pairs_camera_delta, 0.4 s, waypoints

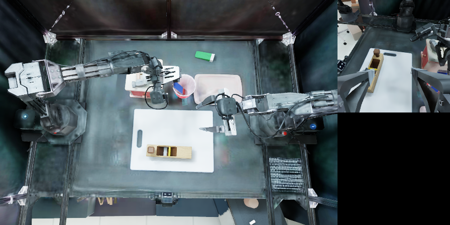R 109 16 736, -83 21 51, -12 -97 20, 61. L 14 -129 880, 41 18 89, 91 -10 -40, 46. Camera 974, -1 -23 -97

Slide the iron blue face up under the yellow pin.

R: position x=+0 y=+1 z=+0 rotation rx=+0.0 ry=+0.5 rz=-0.3 | L: position x=+4 y=+5 z=+10 rotation rx=-0.1 ry=-0.5 rz=+0.5 grip=+1
